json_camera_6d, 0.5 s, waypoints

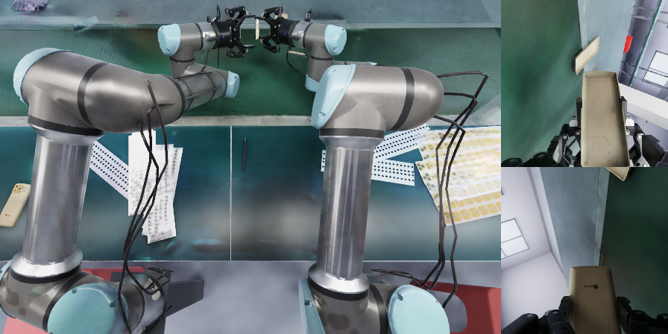R 27 -501 907, -74 -42 53, -2 80 60, 55. L 11 -464 864, 80 -35 49, 2 -80 -60, 87. Camera 769, -1 -39 -92
{"right": {"position": [0.027, -0.501, 0.907], "rotation": [0.675, -0.436, 0.596, -0.017, 0.798, 0.603], "gripper": 0.055}, "left": {"position": [0.011, -0.464, 0.864], "rotation": [-0.605, -0.487, 0.630, 0.021, -0.800, -0.599], "gripper": 0.087}}

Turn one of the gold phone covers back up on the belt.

{"right": {"position": [0.054, -0.494, 0.918], "rotation": [0.701, -0.549, 0.455, 0.190, 0.759, 0.623], "gripper": 0.014}, "left": {"position": [-0.022, -0.466, 0.864], "rotation": [-0.608, -0.484, 0.630, 0.018, -0.801, -0.598], "gripper": 0.088}}
